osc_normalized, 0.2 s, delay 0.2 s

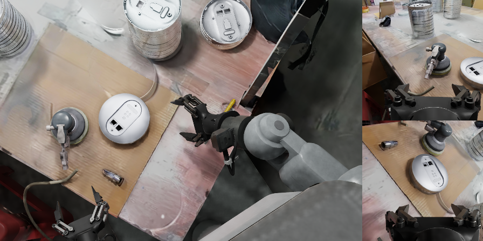R 344 -90 99, 54 40 -74, 84 -22 49, 89. L 307 225 135, 82 -10 -56, -14 -99 -4, 89. Camera 164 10 1278, 14 -9 -99, -53 -85 0

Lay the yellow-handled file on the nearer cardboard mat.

[-0.117, -0.163, -0.099, -0.261, 0.057, 0.157, -1.00, 0.000, 0.000, 0.000, 0.000, 0.000, 0.000, -1.00]
